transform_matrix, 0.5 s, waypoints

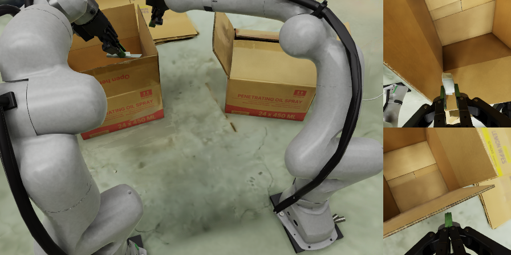R 728 13 319, 25 33 -91, 96 -22 18, 0. L 563 154 357, -6 -43 -90, 99 -12 -1, 20. Camera -310 171 1091, 56 -17 -81, -29 -96 0
right matrix: 0.143 0.957 0.251 0.728 0.916 -0.224 0.332 0.013 0.374 0.183 -0.909 0.319; gripper: 0.000
left matrix: 0.104 0.993 -0.064 0.563 0.896 -0.121 -0.427 0.154 -0.431 -0.013 -0.902 0.357; gripper: 0.020

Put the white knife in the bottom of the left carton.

right matrix: 0.144 0.958 0.248 0.728 0.915 -0.224 0.336 0.013 0.378 0.178 -0.909 0.319
left matrix: 0.104 0.993 -0.059 0.512 0.897 -0.119 -0.425 0.153 -0.429 -0.009 -0.903 0.337; gripper: 0.000
